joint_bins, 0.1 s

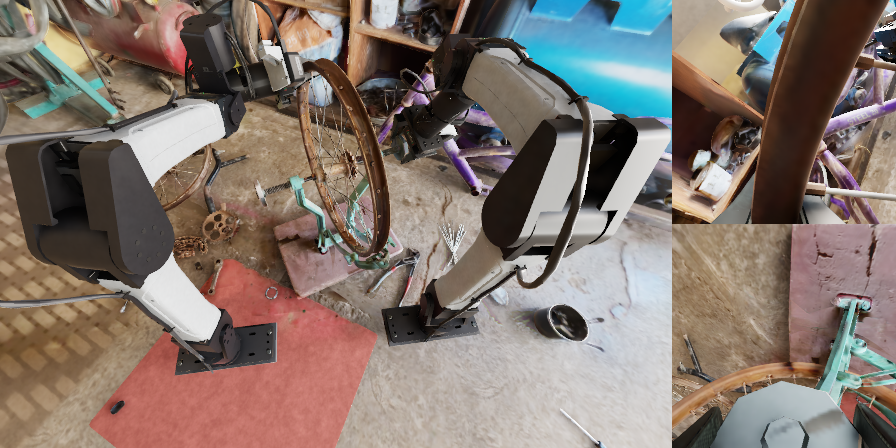R joints -6 96 89 -66 -18 69, 372 -213 390, 32 28 -90, -88 -26 -39, 63. L joints -13 103 83 20 59 52, 446 -19 547, 32 -95 0, -59 -19 -78, 14. Camera -60 -3 790, 51 -6 -86, -12 -99 0

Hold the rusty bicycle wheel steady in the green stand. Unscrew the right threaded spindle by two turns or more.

124 115 106 155 118 130 135 128 128 128 128 128 128 1
